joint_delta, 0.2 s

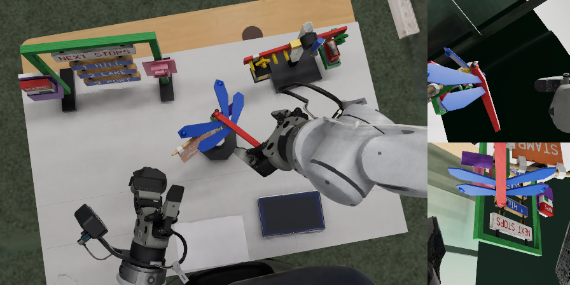R joints -2 -43 19 -127 170 -33 -83, 359 -72 358, 30 30 -90, -70 71 0, 80. L joints 56 -35 2 -126 1 1 69, 332 89 335, 90 -37 24, -37 -35 86, 115. Camera 225 27 1186, 17 -3 -99, -17 -98 0

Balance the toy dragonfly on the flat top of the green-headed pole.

R516507516492513498485501 L510519509455513524508500
